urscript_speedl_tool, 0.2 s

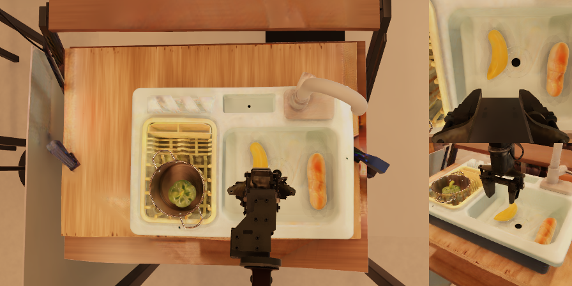R 19 675 -37, 3 100 3, 100 -3 -1, 47. Camera 769, -8 99 6, 100 8 0

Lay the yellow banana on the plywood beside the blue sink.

speedl(in_tool([0.096, -0.002, 0.109, 0.04, -0.18, 0.14]), a=5)
rq_move(45)
